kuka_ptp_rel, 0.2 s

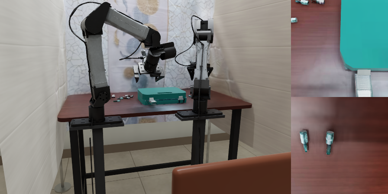R joints -27 117 105 -79 -1 -27, 349 -404 120, 0 1 -100, 0 -100 -1, 97. L joints -78 85 62 -57 -44 -75, 170 -21 146, 70 2 -71, 1 -100 -2, 97. Camera -862 240 291, 95 -24 -21, -24 -97 0

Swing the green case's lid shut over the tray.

END
